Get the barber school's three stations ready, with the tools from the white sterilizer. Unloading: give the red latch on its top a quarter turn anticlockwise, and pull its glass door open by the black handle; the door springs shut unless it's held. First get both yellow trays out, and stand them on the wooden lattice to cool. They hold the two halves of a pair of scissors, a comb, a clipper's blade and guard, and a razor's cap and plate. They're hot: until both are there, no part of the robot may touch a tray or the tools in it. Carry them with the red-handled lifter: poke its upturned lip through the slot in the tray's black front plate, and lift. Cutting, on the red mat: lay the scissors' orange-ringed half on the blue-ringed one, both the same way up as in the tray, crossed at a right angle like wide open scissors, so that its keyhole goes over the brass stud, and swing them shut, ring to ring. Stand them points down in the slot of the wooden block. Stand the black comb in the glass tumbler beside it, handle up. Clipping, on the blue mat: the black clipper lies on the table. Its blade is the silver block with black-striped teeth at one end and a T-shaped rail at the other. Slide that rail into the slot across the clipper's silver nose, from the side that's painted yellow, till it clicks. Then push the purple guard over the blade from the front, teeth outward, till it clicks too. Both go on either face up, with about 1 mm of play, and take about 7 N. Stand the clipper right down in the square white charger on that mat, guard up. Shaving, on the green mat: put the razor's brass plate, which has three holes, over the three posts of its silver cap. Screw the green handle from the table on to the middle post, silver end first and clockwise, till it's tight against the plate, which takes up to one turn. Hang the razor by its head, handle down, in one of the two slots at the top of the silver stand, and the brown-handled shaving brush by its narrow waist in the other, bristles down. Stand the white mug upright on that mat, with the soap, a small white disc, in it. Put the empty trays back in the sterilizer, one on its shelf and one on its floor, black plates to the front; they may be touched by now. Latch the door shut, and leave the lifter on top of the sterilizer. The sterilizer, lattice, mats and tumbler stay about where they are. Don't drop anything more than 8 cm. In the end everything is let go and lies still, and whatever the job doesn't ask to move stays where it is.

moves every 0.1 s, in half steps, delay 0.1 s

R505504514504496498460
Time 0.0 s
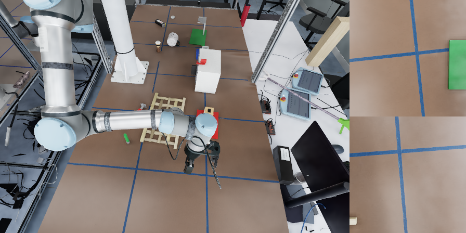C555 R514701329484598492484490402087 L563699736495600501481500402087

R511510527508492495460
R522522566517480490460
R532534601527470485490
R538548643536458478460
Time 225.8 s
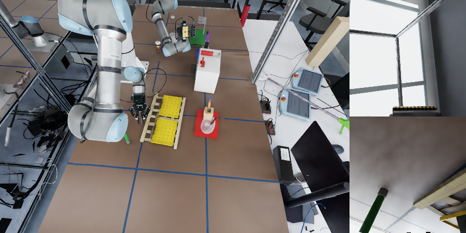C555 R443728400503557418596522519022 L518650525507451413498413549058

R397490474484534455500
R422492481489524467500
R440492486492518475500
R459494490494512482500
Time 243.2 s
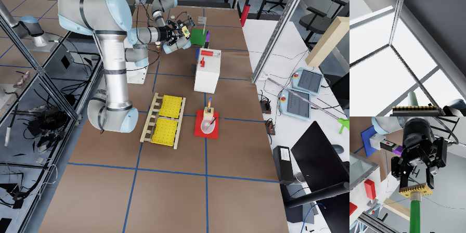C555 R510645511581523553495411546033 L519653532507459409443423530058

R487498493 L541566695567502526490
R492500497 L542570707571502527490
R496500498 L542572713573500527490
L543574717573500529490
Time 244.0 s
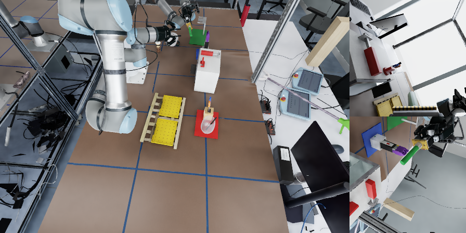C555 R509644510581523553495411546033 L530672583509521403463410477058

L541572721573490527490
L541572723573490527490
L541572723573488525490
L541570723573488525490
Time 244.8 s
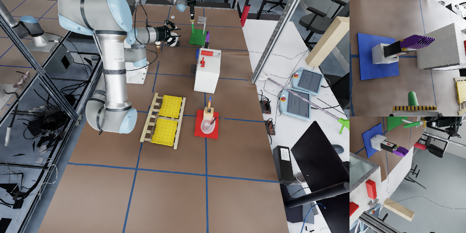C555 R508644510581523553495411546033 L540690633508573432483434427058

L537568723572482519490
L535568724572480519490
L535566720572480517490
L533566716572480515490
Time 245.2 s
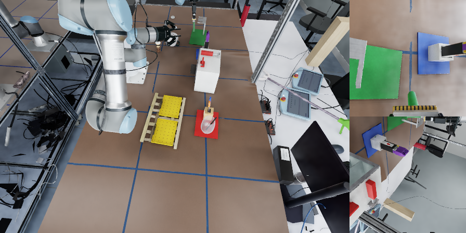C555 R508644510581523553495411546033 L547699662505592461495461408058

L528558694564484514490
L524550672557486511490
L519538637545488508490
L516528605535490507490
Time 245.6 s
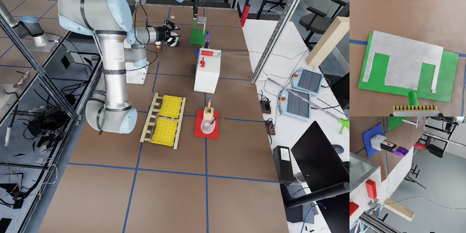C555 R508644510581523553495411546033 L550707685502599486503486401058

L513520577524492504490
L509514555518494504490
L508510537512496503490
L506506526508498501490
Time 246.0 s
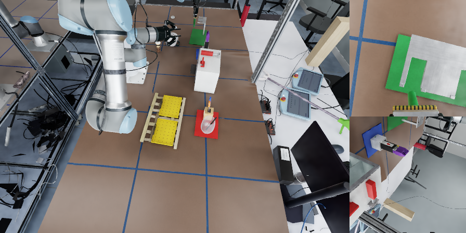C555 R508644510581523553495411546033 L551709693501600496506496400058

L504502516
L503500510
L502500504
hold
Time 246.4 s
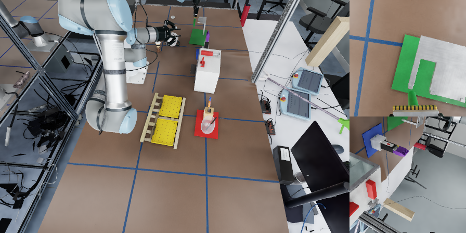C555 R508644510581523553495411546033 L552710696500600499507499400058

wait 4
L502498500500500502490
hold
L502500500500500504490
L506500499
L510500497
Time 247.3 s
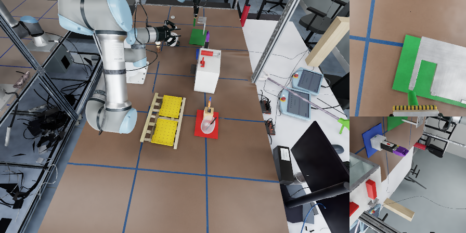C555 R508644510581523553495411546033 L552710696499600499507499400058

L522500496
L531500493
L543500492
L551500489
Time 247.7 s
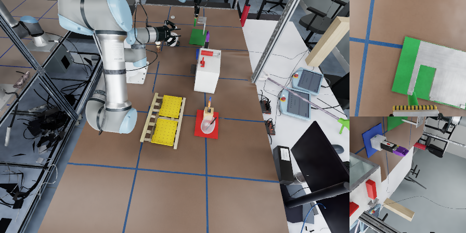C555 R508644510581523553495411546033 L554710696499600499507499400058

L555498489
L559498488
L559498488
L557498489
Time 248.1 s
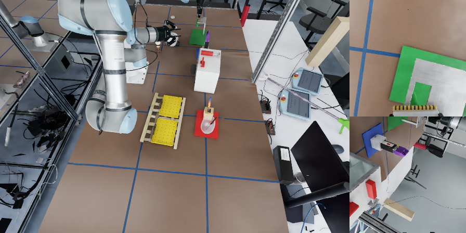C555 R508644510581523553495411546033 L561710694499600499507499400058

L547504491
L535508493
L522510496
L514510497
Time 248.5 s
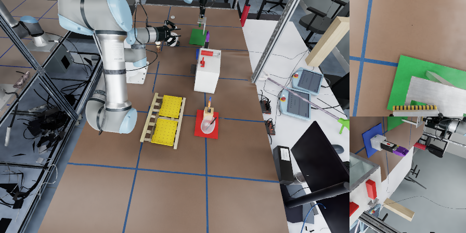C555 R508644510581523553495411546033 L567710693499600499507499400058

L508508497
L504506498
L500504498
hold
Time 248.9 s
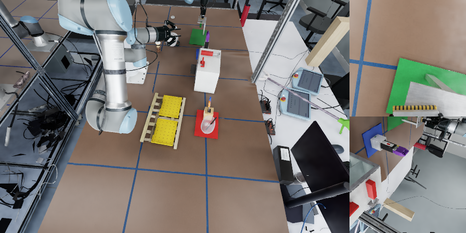C555 R508644510581523553495411546033 L568711693499600499507499400058

L498504500
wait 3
L498504500
L498502500
L498502500
L498502500
L498504500
L498502500500500502514
L498502500498500502514
L496502500498500502514
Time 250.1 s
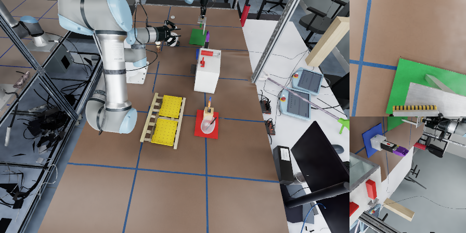C555 R508644510581523553495411546033 L568711693499600499507499400058

L496502500498500502514
L498488500500500500511
L498474500
L498440498
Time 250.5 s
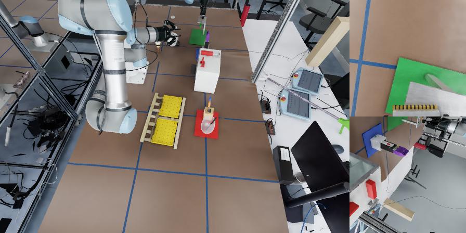C555 R508644510581523553495411546033 L568711693498600498507499400072

L496412496
L474412476501502506500
L451420454499502512500
L416444424500504522500
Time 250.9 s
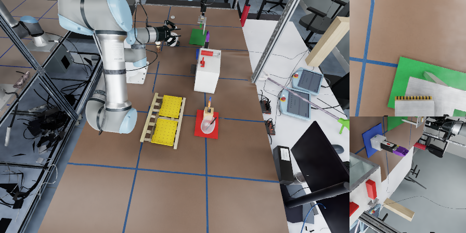C555 R508644510581523553495411546033 L566701692497600499507499400072

L390462400501506528500
L364482378501506534500
L348494362501508536500
L338506355502508538500
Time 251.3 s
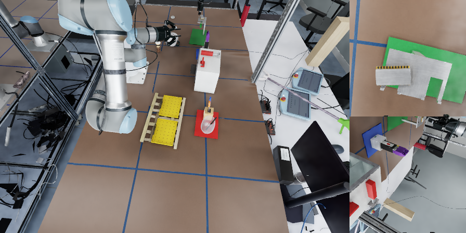C555 R508644510581523553495411546033 L555697682487599499505500400072

L333516349502508540500
L331528349502508540500
L331536349502508540500
L331544349500508540500
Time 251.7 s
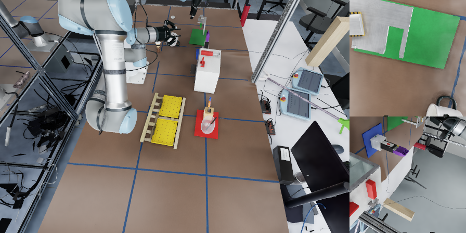C555 R508644510581523553495411546033 L534700662469595501501502400072

L333550351500508540500
L333558353500508540500
L335566353500508540500
L338576357500506540500
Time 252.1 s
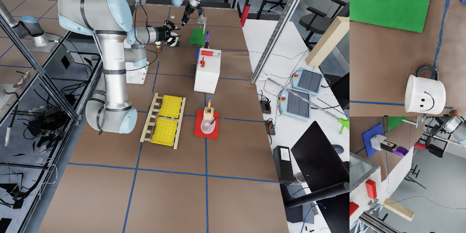C555 R508644510581523553495411546033 L514706644454589502498502400072

L340582356500506538500
L346588364499506536500
L353590369499506536500
L371582386499504530500
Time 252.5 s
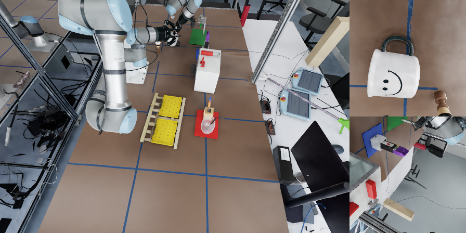C555 R508644510581523553495411546033 L498715629442582504495501400072

L386574400499504528500
L410558422500502522500
L428546439500502518500
L448534457499502512500
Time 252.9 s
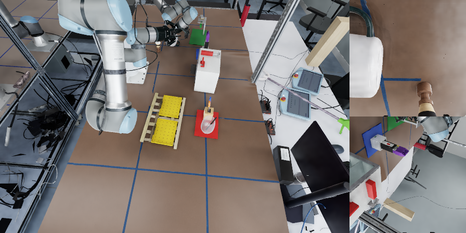C555 R508644510581523553495411546033 L484724617433574504494500400072

L463526467499502508500
L474518478499502506500
L482512484
L489508489
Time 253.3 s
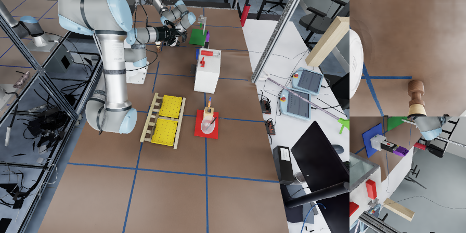C555 R508644510581523553495411546033 L479727612430571505493500400072

L491504493
L496502496
L496500498
hold
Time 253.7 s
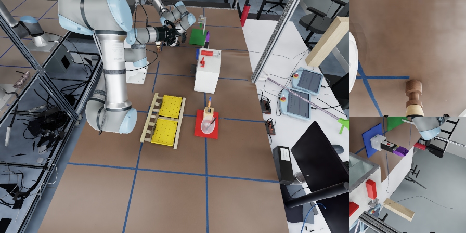C555 R508644510581523553495411546033 L478728611430571505493499400072

hold
L492512499500500500482
L484522500500500500482
L468550501500500500482
L452576505
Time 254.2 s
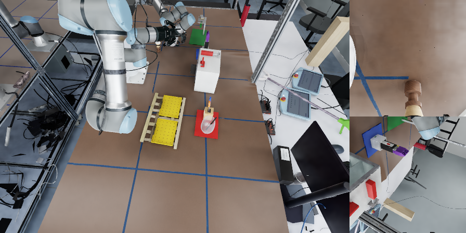C555 R508644510581523553495411546033 L477729611430571505493499400065

L442586505
L438588506
L444574505
L450560507
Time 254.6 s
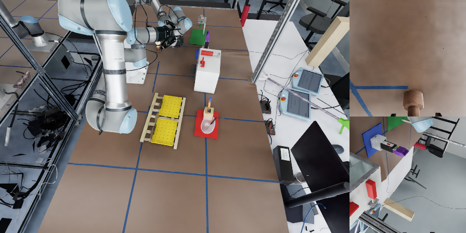C555 R508644510581523553495411546033 L471738611430571505493499400054

L462544506
L470532505
L478524504
L484518504
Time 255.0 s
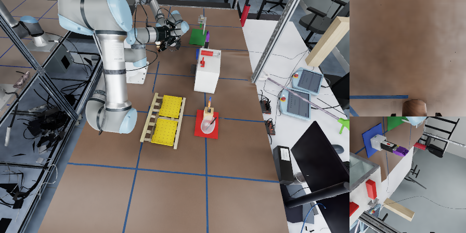C555 R508644510581523553495411546033 L466744612430571505493499400054

L490512503
L494508503
L496504502
L498502502
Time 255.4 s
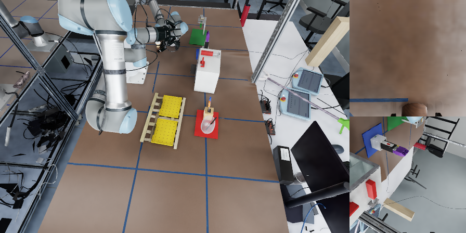C555 R508644510581523553495411546033 L465745612430571505493499400054

L498502502
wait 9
L500500500500500500460
L500498500500500500460
L500498500500500500460
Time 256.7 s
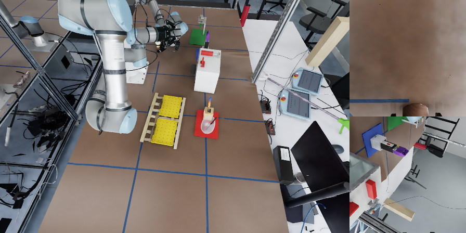C555 R508644510581523553495411546033 L465746612430571505493499400054

hold
L500498500500500500461
L500498500500500500466
L500498500500500500466
